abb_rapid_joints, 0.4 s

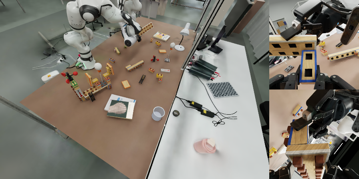R joints -23 27 65 -131 102 135 79, 355 8 247, -14 98 -17, -64 4 77, 64. L joints -84 15 8 -141 126 118 -140, 316 2 190, 87 -47 -17, -50 -80 -35, 32. Camera 865 -1173 860, -23 55 -80, 89 46 6
T_ROB_R: MoveAbsJ [-23.0,27.0,65.3,-131.4,101.6,135.4,79.4], vmax, fine, tool0;
T_ROB_R: g_MoveTo 64.0;
T_ROB_L: MoveAbsJ [-84.2,15.3,7.6,-141.2,125.5,117.6,-140.0], vmax, fine, tool0;
T_ROB_L: g_MoveTo 32.0;

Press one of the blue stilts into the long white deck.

T_ROB_R: MoveAbsJ [-23.0,27.0,65.3,-131.5,101.6,135.4,79.4], vmax, fine, tool0;
T_ROB_R: g_MoveTo 23.5;
T_ROB_L: MoveAbsJ [-84.2,15.5,7.4,-141.2,125.6,117.2,-140.5], vmax, fine, tool0;
T_ROB_L: g_MoveTo 4.6;
